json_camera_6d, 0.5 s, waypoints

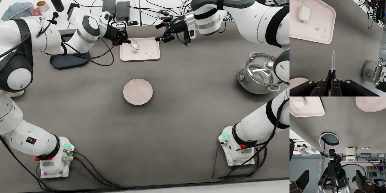R 59 -345 954, -87 16 46, -5 91 -42, 89. L -96 -329 1043, 70 14 70, 66 -51 -56, 4. Camera 1081, -1 -44 -90
{"right": {"position": [0.059, -0.345, 0.954], "rotation": [0.485, 0.391, 0.782, -0.053, 0.906, -0.420], "gripper": 0.089}, "left": {"position": [-0.096, -0.329, 1.043], "rotation": [-0.273, -0.850, 0.450, 0.657, -0.506, -0.559], "gripper": 0.004}}

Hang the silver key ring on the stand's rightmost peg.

{"right": {"position": [0.065, -0.345, 0.957], "rotation": [0.504, 0.402, 0.765, -0.061, 0.899, -0.433], "gripper": 0.089}, "left": {"position": [-0.177, -0.332, 1.050], "rotation": [-0.661, -0.690, 0.295, 0.676, -0.718, -0.165], "gripper": 0.000}}
